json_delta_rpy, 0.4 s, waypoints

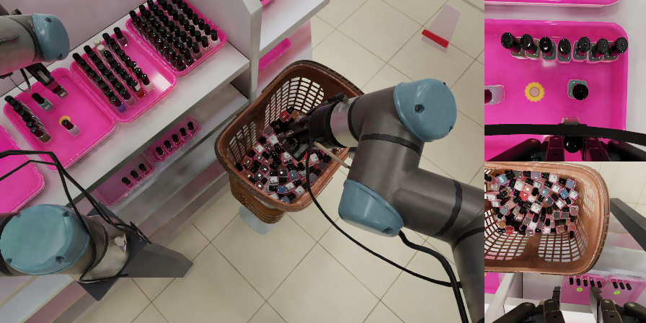R 437 89 160, 0 51 -86, -100 0 0, 37. L 229 675 65, 0 0 -100, 13 99 0, 19. Camera 154 -4 750, 28 22 -94, 60 -80 -1

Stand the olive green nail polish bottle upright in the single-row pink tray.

{"right": {"position": {"x": 0.2, "y": 0.0, "z": 0.1}}, "left": {"position": {"x": -0.8, "y": -0.6, "z": -8.0}, "rotation": {"roll": 0.0, "pitch": 0.0, "yaw": -0.1}, "grip": 0.00}}
